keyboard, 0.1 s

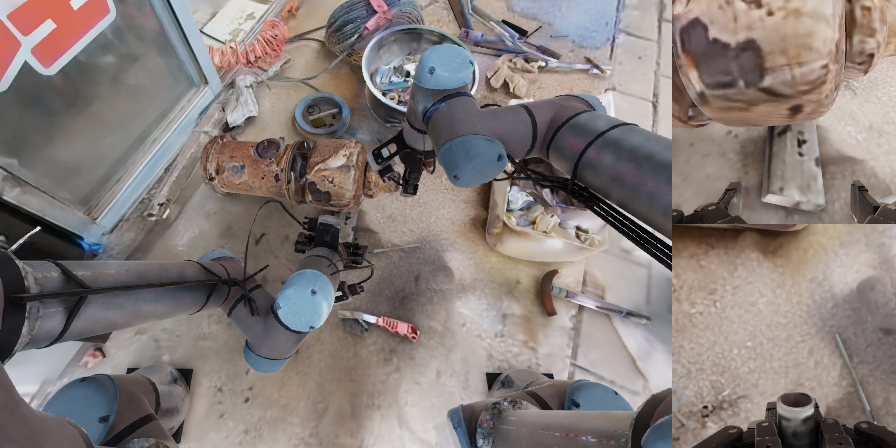R 153 617 372, 1 100 -2, -22 -2 -97, 27. L -7 682 275, 14 76 63, 98 1 -22, 87. Camera 757, -1 91 41, 100 1 0

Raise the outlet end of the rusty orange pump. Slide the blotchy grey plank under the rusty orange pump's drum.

R> f1 x27
